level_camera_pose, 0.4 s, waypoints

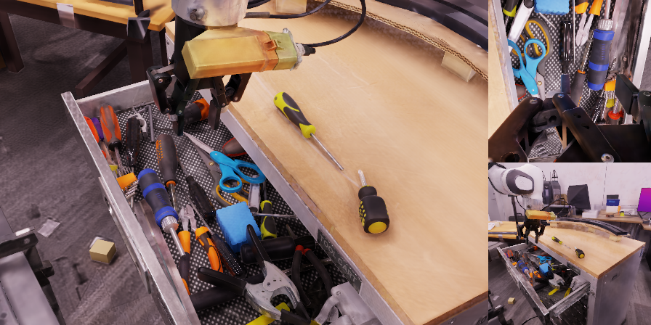R -66 500 614, -14 99 -5, -88 -15 -44, 50. Camera 539, 0 68 73, 100 0 0
R484625404486599495412485456050

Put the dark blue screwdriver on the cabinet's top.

R472639399483598492411481459049
